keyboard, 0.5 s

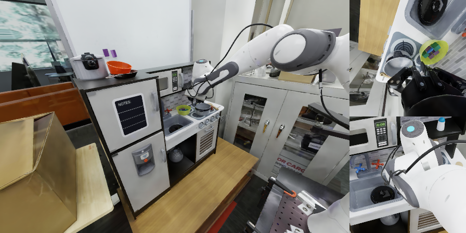R 131 388 900, -5 92 38, -92 -19 35, 24. Camera 479, -3 48 88, 100 5 0

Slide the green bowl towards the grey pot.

> a17 f9 s2 i1 q1 x7
